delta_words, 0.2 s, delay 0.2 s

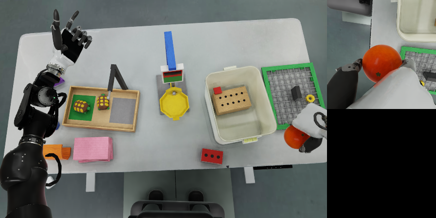R 373 770 144, 9 99 -14, -16 15 98, 68, tips 45 80 228, 54 168 222, 11 109 168, -6 123 161, -22 138 155. L -290 634 482, 52 -60 61, 15 77 63, 94, tips -70 60 227, -75 178 213, -16 105 170, 1 120 164, 17 134 159. Camera 869, -5 96 29, 100 5 0

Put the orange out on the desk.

R right 7 down 24 near 7 tipnear 1 cw 3 tipright 1 close 18t500500500 Lt500500500
